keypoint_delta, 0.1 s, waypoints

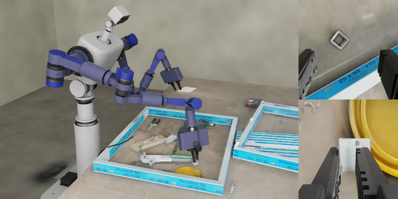R 229 817 1373, 13 96 -26, -93 2 -38, 9. L 199 693 2123, 43 90 -1, 69 -34 -63, 40. Base. Camera 871, 0 34 94, 100 0 0

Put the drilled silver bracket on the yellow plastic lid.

R487515439482499485498497495 L500500500503499497497501503 B500500499
